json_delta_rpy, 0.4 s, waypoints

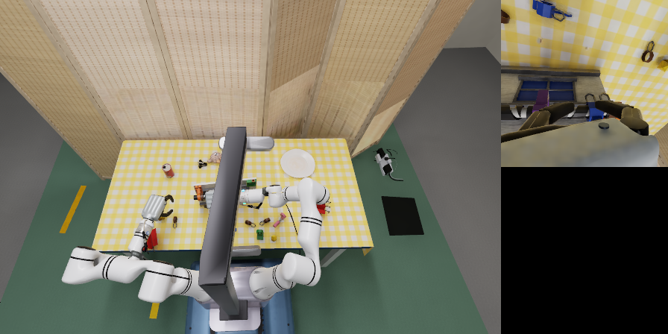R 361 90 228, 32 20 -92, -22 96 14, 25, tips -7 76 133, -5 124 139, -14 89 85, -32 88 81, -51 93 79. L 362 286 213, 31 -58 -75, 88 -14 46, 30, tips 13 69 134, 16 122 140, 20 86 84, 37 87 77, 56 94 73. Camera -163 -44 1365, 53 -3 -85, -5 -100 1

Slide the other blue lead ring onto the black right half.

{"right": {"position": {"x": -81.1, "y": -49.1, "z": -92.6}, "rotation": {"roll": -2.5, "pitch": -17.2, "yaw": 2.0}, "grip": 0.22, "thumb": {"thumb_x": 0.0, "thumb_y": 0.7, "thumb_z": -0.2}, "index": {"index_x": 0.0, "index_y": -0.6, "index_z": -0.2}, "middle": {"middle_x": 0.0, "middle_y": 0.0, "middle_z": 0.1}}, "left": {"position": {"x": -31.7, "y": 87.0, "z": -19.6}, "rotation": {"roll": 19.6, "pitch": 5.1, "yaw": -6.8}, "grip": 0.36, "thumb": {"thumb_x": 0.0, "thumb_y": 0.7, "thumb_z": -0.2}, "index": {"index_x": 0.0, "index_y": -0.5, "index_z": -0.2}, "middle": {"middle_x": 0.0, "middle_y": 0.0, "middle_z": -0.1}}}
